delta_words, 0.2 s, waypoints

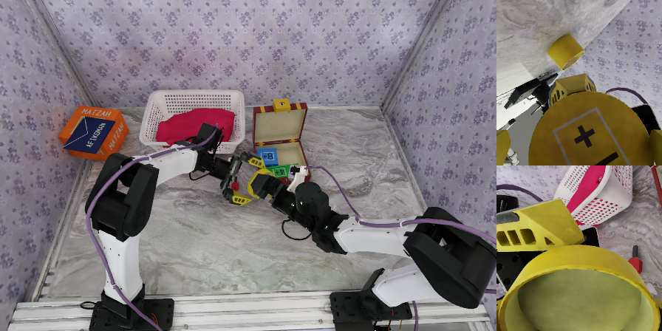R 53 695 420, -65 28 71, 52 84 15, 84. L 34 706 433, 92 32 -22, 39 -64 66, 93. Camera 848, 2 82 57, 100 -2 0

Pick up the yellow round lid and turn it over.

R left 2 down 1 near 1 ccw 1 close 11 L right 6 up 9 near 9 cw 2 tipright 2 open 1
